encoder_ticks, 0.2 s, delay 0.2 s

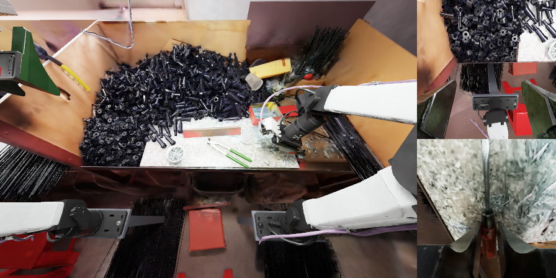R joints -11 98 58 -54 -15 -89, 263 -354 26, 0 26 -97, 97 -22 -6, 20. L joints 10 85 110 -88 6 10, 272 348 309, 46 -3 -89, -2 -100 2, 87. Camera 20 -63 505, 52 1 -86, 1 -100 -1
1918,3161,2708,1438,1880,1037,20,2167,3019,3303,1046,2120,2157,87

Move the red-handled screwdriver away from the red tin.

1932,3173,2712,1451,1880,1056,0,2167,3019,3303,1046,2120,2157,87
